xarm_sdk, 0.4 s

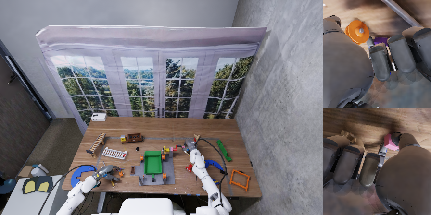R 658 -226 10, 14 23 -96, -87 49 -1, 9, tips -66 -153 222, -66 -169 224, -35 -148 128, -15 -150 123, 1 -156 117. L 402 291 28, -13 -54 -83, 95 17 -26, 59, tips -63 136 222, -64 206 222, -27 155 120, -5 155 118, 13 161 109. Camera -129 -55 1312, 70 1 -71, 1 -100 -1
right.set_servo_cartesian([658.4, -226.0, 9.6, -179.6, 15.6, -119.0])
right.set_gripper_position(83)
right.move_thumb(-66.2, -152.7, 222.3)
right.move_index(-65.8, -169.1, 224.1)
right.move_middle(-34.6, -147.6, 128.1)
right.move_ring(-14.8, -149.8, 122.6)
right.move_little(1.1, -155.9, 117.4)
left.set_servo_cartesian([402.3, 291.3, 28.0, -162.6, 29.4, 109.1])
left.set_gripper_position(527)
left.move_thumb(-63.4, 136.5, 222.0)
left.move_index(-63.5, 205.8, 222.1)
left.move_middle(-27.1, 155.1, 119.9)
left.move_ring(-5.1, 154.7, 117.7)
left.move_little(13.2, 160.9, 108.9)

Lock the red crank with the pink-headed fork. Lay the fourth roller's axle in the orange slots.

right.set_servo_cartesian([658.4, -226.1, 9.8, -179.6, 15.6, -119.0])
right.set_gripper_position(0)
right.move_thumb(-66.3, -152.5, 222.4)
right.move_index(-65.7, -168.8, 223.9)
right.move_middle(-34.6, -147.7, 128.1)
left.set_servo_cartesian([406.3, 302.8, 65.8, -162.9, 29.4, 108.9])
left.set_gripper_position(545)
left.move_thumb(-63.3, 136.8, 222.0)
left.move_index(-63.4, 205.4, 222.1)
left.move_little(13.2, 161.0, 108.8)
